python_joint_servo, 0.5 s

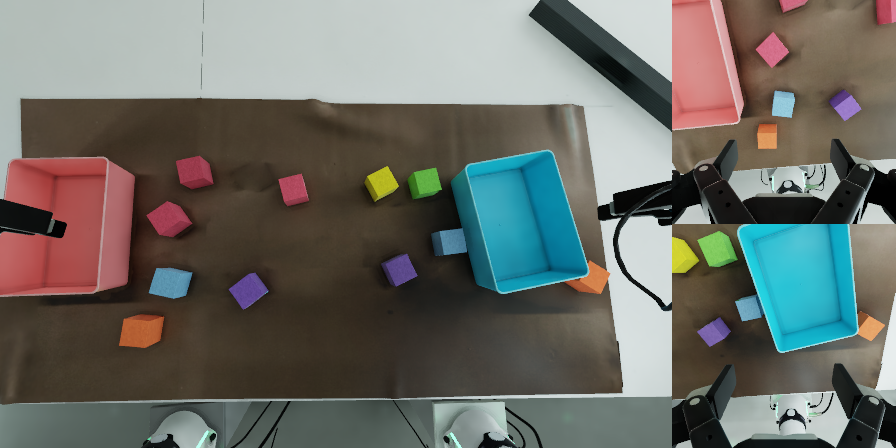R joints 0 -2 -4 -91 1 88 2, 542 -424 387, -3 2 -100, -8 -100 -2, 88. L joints -5 -2 2 -88 -1 82 4, 519 408 388, -11 -2 -99, -7 -100 3, 88. Camera 477 8 772, 13 -3 -99, 0 -100 3
right.servo_j([0.008, -0.038, -0.069, -1.581, 0.013, 1.538, 0.042])
right.gripper.move(0.088)
left.servo_j([-0.089, -0.029, 0.030, -1.543, -0.017, 1.425, 0.074])
left.gripper.move(0.088)

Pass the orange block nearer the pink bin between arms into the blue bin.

left.servo_j([-0.050, -0.487, 0.059, -2.353, 0.025, 1.846, 0.139])
